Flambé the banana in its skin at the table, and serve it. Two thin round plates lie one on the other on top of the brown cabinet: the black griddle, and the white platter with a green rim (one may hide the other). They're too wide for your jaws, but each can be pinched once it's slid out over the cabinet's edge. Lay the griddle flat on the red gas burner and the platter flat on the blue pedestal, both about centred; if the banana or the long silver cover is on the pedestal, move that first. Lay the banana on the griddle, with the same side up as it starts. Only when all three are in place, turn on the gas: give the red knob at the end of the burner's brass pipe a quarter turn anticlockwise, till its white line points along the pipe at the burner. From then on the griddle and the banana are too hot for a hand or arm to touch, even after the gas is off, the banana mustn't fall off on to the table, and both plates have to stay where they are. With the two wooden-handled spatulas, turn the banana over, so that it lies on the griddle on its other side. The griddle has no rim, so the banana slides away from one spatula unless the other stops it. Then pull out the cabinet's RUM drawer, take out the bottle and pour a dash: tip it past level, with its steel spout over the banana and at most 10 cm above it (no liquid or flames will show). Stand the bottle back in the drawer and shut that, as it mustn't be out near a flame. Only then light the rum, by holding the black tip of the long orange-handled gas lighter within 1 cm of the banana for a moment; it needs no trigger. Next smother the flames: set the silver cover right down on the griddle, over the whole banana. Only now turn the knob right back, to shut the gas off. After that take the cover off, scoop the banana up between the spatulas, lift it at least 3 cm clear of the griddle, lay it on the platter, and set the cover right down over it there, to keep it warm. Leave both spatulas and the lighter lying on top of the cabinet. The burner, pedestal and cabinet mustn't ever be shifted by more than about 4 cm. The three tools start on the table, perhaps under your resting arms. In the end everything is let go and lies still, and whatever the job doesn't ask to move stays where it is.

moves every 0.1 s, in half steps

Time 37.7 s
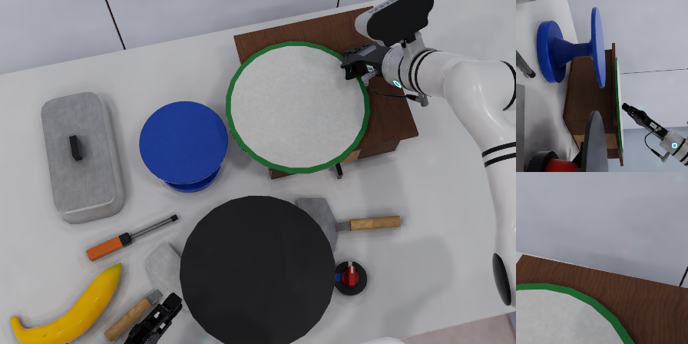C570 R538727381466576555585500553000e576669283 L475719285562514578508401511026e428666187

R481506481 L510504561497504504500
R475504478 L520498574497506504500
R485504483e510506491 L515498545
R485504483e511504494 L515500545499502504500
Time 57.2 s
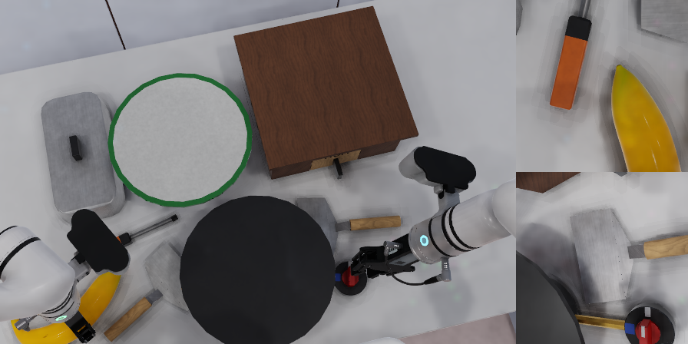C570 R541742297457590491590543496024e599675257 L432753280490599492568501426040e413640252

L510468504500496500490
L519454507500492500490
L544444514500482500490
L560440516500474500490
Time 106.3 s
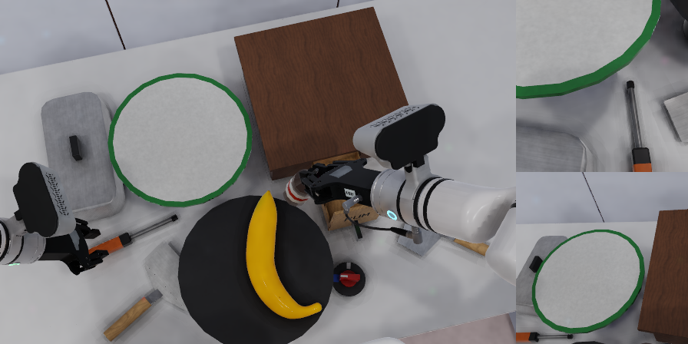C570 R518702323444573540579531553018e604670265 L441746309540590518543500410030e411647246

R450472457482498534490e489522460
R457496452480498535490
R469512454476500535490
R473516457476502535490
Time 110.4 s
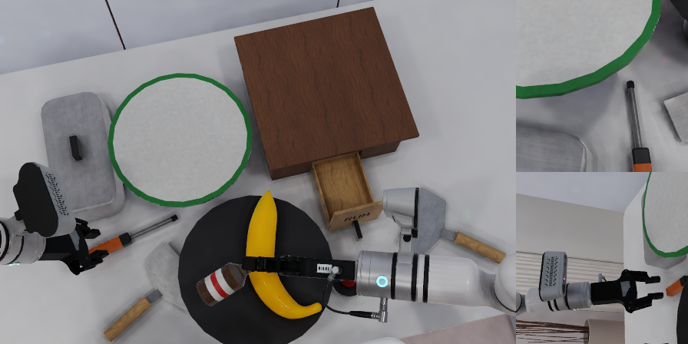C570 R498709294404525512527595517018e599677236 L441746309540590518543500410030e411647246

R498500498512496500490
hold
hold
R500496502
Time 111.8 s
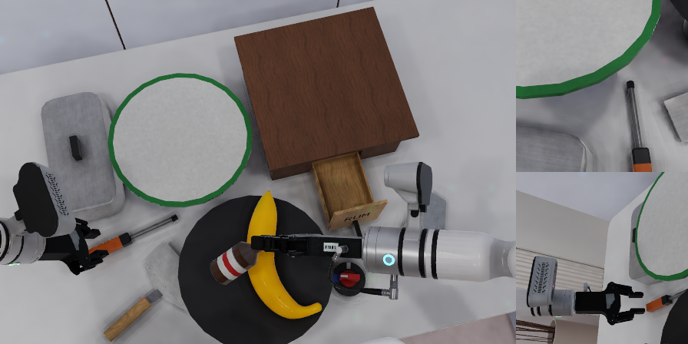C570 R502705302410540515543586526018e605673244 L441746309540590518543500410030e411647246

R537478559525500462490
R536478561527498462490
R537480559525496462490
R537478559524496464490
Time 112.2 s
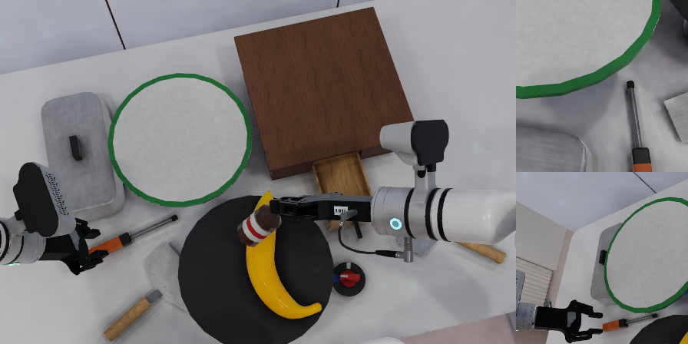C570 R509701313422559522563568538018e611667259 L441746309540590518543500410030e411647246

R536476561524498464490
R536476561522498463490
R537484557524498464490
R539492555524498464490
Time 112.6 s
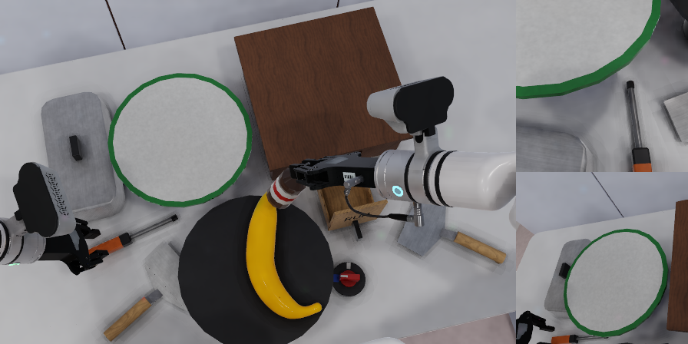C570 R516698324439573531576545546018e611659274 L441746309540590518543500410030e411647246

R546522540520500467490
R548542530519500469490e491508503
R538538516512500478490e491516490
R531540509511500486490
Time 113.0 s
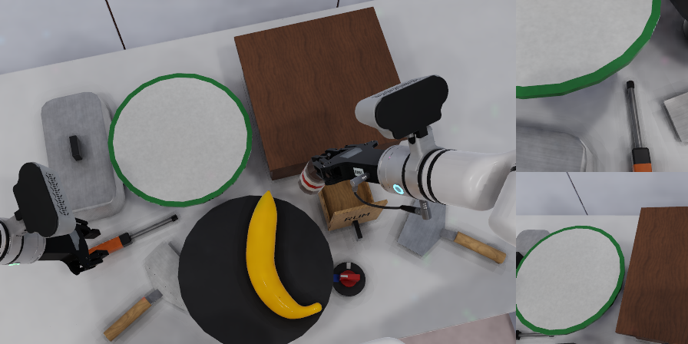C570 R524705329453579538582524551018e609659277 L441746309540590518543500410030e411647246

R535554508511500484490
R543562507512502480490
R527538509510502488490
R525540506508502489490
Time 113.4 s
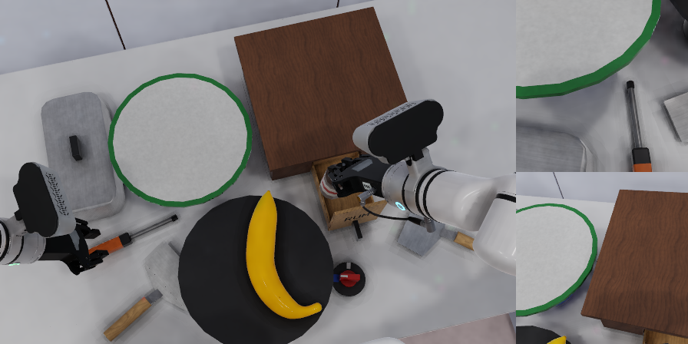C570 R531715330462582544585511552018e609662271 L441746309540590518543500410030e411647246

R531552509511502486490
R531552507509502485490
R521544508506500491490
R513540506505500495490e490524464
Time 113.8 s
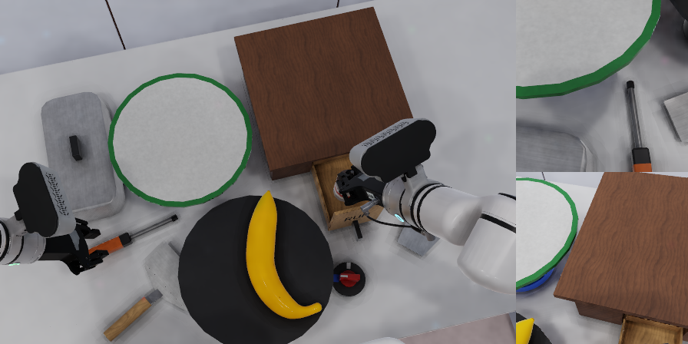C570 R536725331470583547585501553018e609666267 L441746309540590518543500410030e411647246

R510530504e491522468
R502526500
R500524502
R502522500
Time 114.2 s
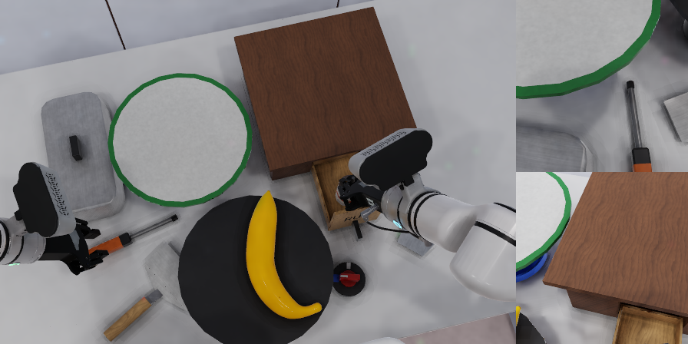C570 R536731330470583548585501552018e607669262 L441746309540590518543500410030e411647246

R500516502
R501514504
R502514502
R500510502
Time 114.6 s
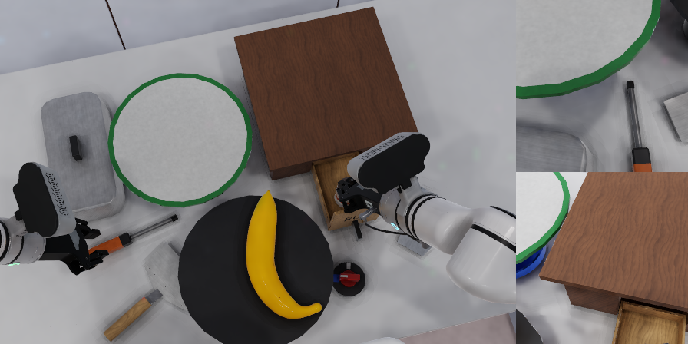C570 R536734331470583548585501552018e607669261 L441746309540590518543500410030e411647246

R500510502
R501510504
R502508502
R500504502
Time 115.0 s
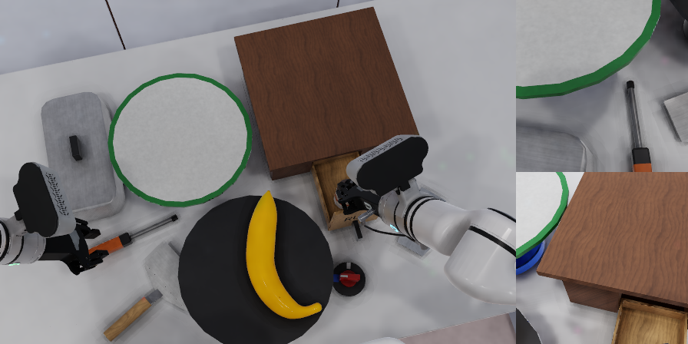C570 R536736331470583548585501552018e607670261 L441746309540590518543500410030e411647246

R500504502
hold
hold
hold
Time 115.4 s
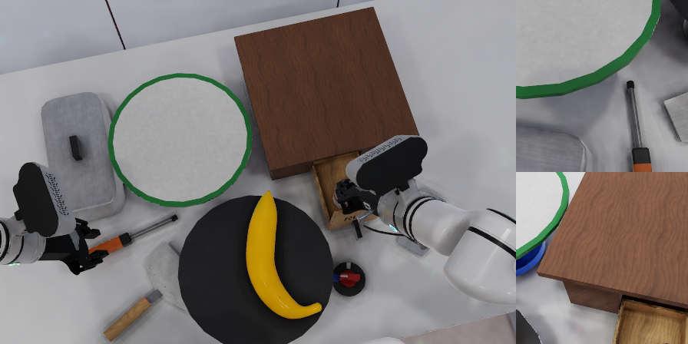C570 R536736331470582548585501552018e606670260 L441746309540590518543500410030e411647246

hold
Re486516477
Re466532460
R499502496e457536452
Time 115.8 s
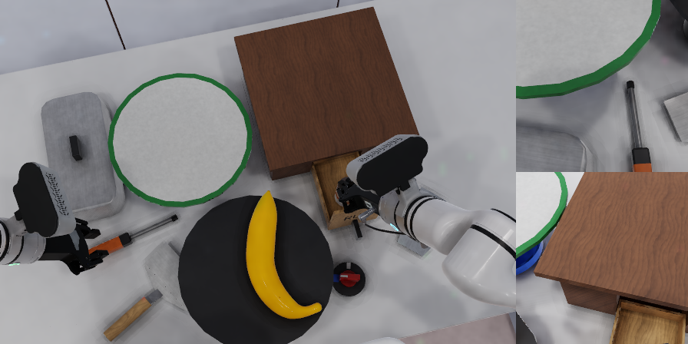C570 R537736332470582549585499553018e603673257 L441746309540590518543500410030e411647246

R497502495
R499502496
hold
R504500499
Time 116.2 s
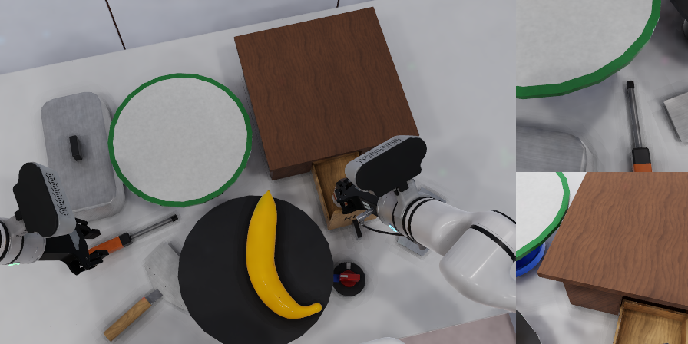C570 R536736331470582549585500552018e601675254 L441746309540590518543500410030e411647246

R504500499
hold
hold
hold
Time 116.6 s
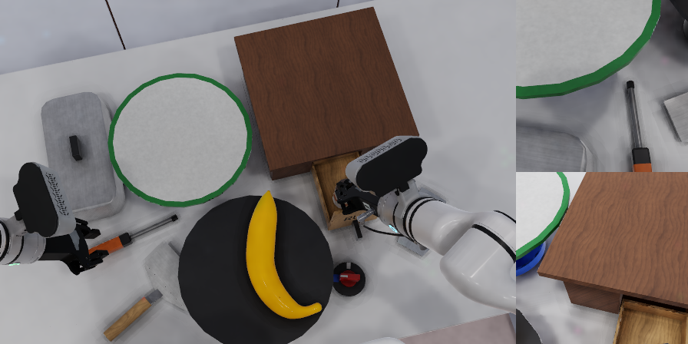C570 R536736331470582548585500552018e600675253 L441746309540590518543500410030e411647246

hold
hold
R502500500500500500515
R502500500500500500515
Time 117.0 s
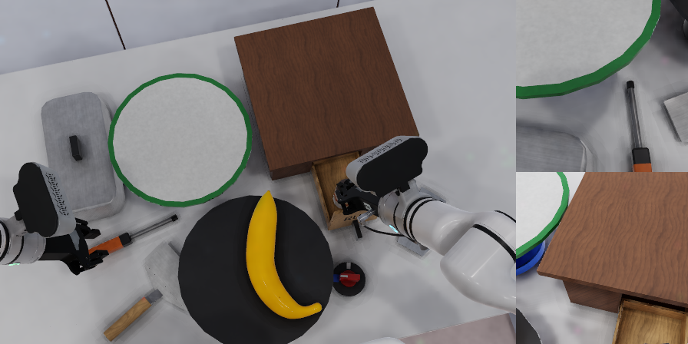C570 R536736331470582548585500552024e600675253 L441746309540590518543500410030e411647246

R500500502500500500513
R497498504
R497498504
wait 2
R500494498 L502506502
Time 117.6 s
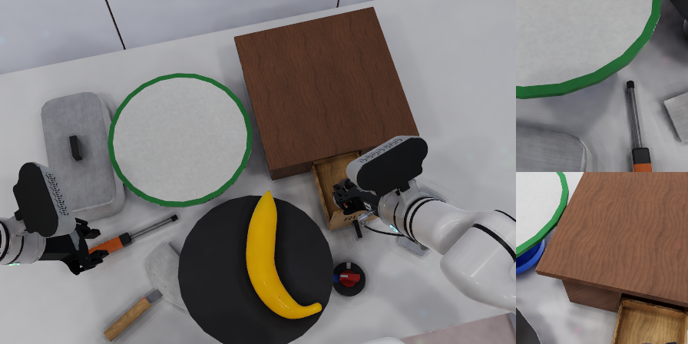C570 R536736331470582548585500552032e600675253 L441746309539590518543500410030e412647247

R505490495 L506512503
R513474486 L513522506
R520464477500500498500 L515528509
R524454467504500499500 L517530507
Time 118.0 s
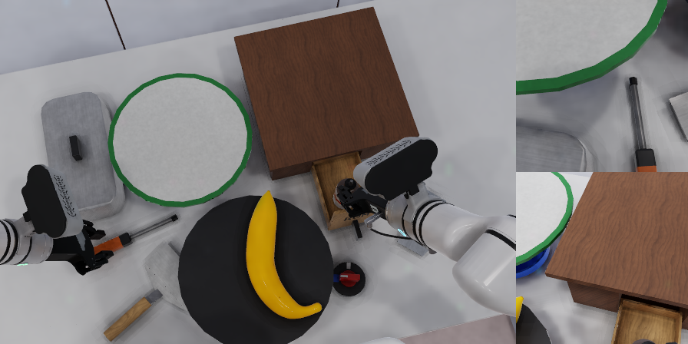C570 R538729328469581549585500553032e603674251 L442751310539590518543500410030e415649248

R527450460506500501500 L519528509
R523468469 L513518506
R523490457507496505500 L513512506500502500500
R524496439514494511500 L509512506
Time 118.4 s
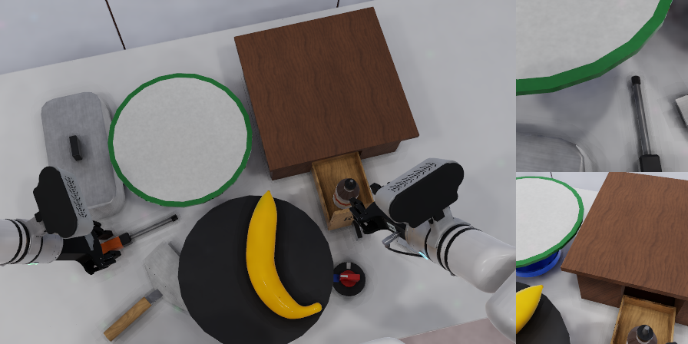C570 R541723320464577553583500556032e608671240 L444755310539590518542500409030e419652251

R526502452509498506500 L507508505
R524526464509500506500 L506502503
R513544462515496509500 L504498503
R520544465507500505500e494472426
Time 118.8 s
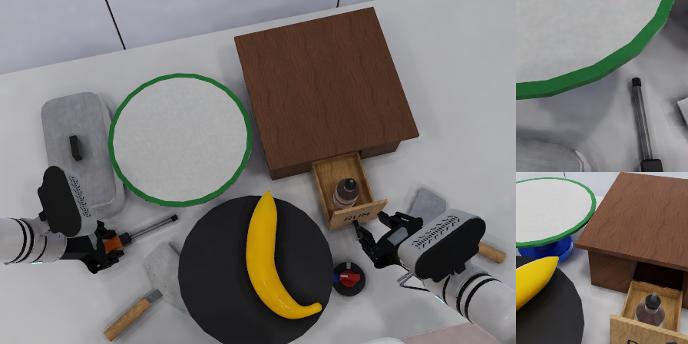C570 R544728312459570558581499558032e612664222 L445755311539590518542500409030e420652251

R514548488504500503500e485496467
R500560502503500507500
R498552500
R491534517
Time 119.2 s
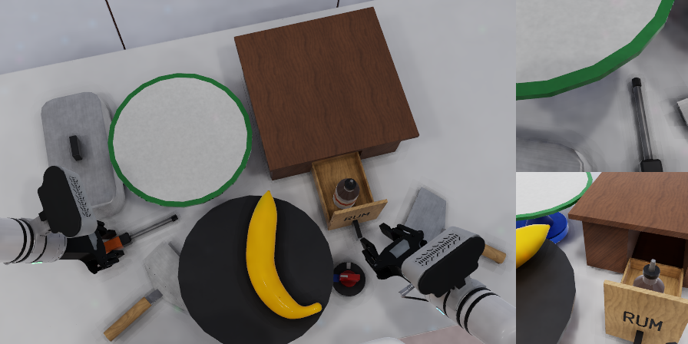C570 R545739311458569559581500558032e610665221 L445755311539590518542500409030e420652251

R487536530
R485528540
R482510550e481528539
R478500557e481528543
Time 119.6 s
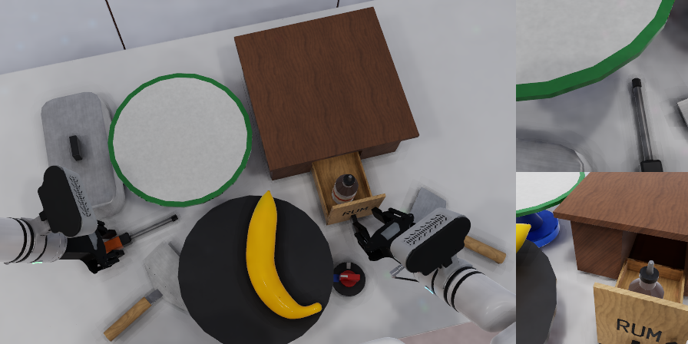C570 R544743320458569560581499558032e608670228 L445755311539590518542500409030e420652252

R476500557
R476498559
R478496557
R484496536
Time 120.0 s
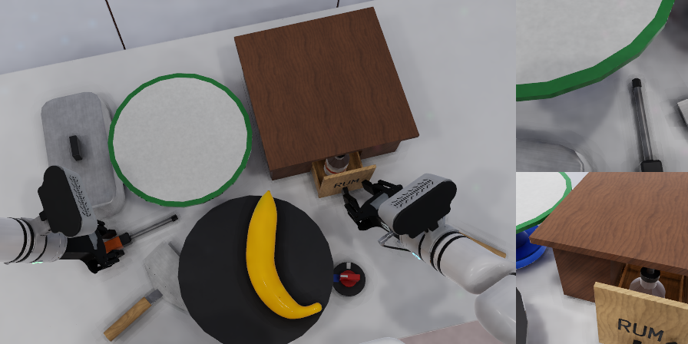C570 R540743331458568560581500558032e605673238 L445755311539590518542500409030e420652252

R485496530
R488500533
R488498535
R491498519
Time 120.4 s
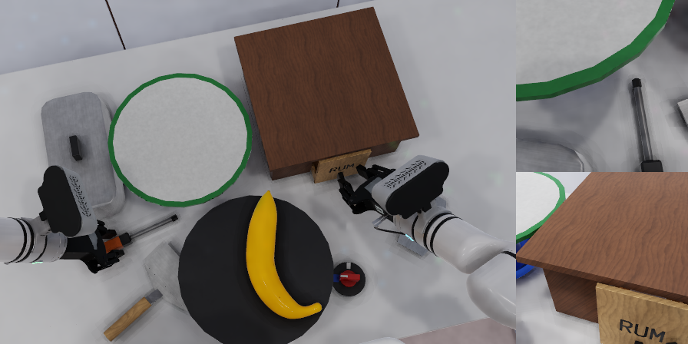C570 R539743337458568560581500558032e604674244 L445755311539590518542500409030e420652252

R493498515
R493500515
R493498517
R495498515
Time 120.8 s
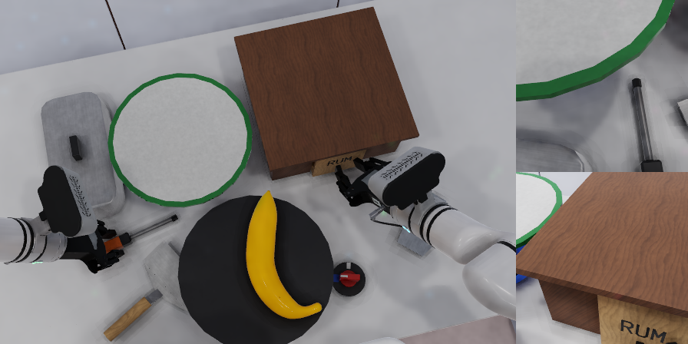C570 R538743339458568559581500558032e604674247 L445755311539590518542500409030e420652252

R496500510
R496500510
R496498512
R496498512
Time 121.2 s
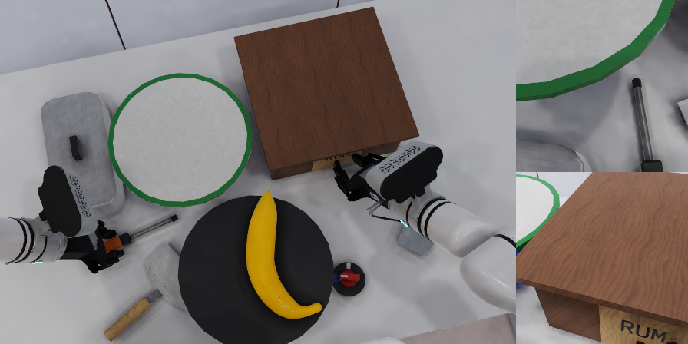C570 R537743341458568559581500558032e603674249 L445755311539590518542500409030e420652252

R497498508
R497500506
R499498506
R499496506
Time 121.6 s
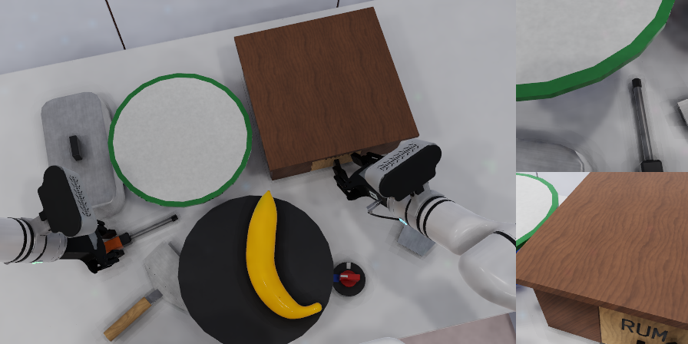C570 R537744342458569559581500558032e603674250 L445755311539590518542500409030e420652252

R497494506
R497494506
R499494506
R499494506
R499494506
R499494506
R499494506 L500500500500500500470
R499494506 L500500500500500500470
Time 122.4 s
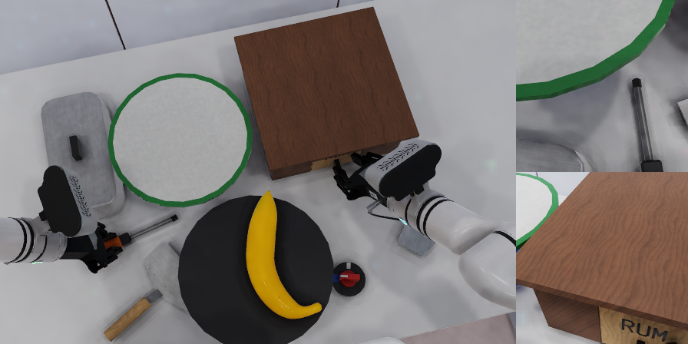C570 R537744342458569559581500558032e603674250 L445755311539590518542500409018e420652251

R499494506 L500500500500500500482
R499494506 L500500500500500500483
R499494506 L500500500500500500483
R499494506 L500500500500500500483
R501492496 L500494500
R502488486 L500486500
R508488467501494496500 L497466493500502502490
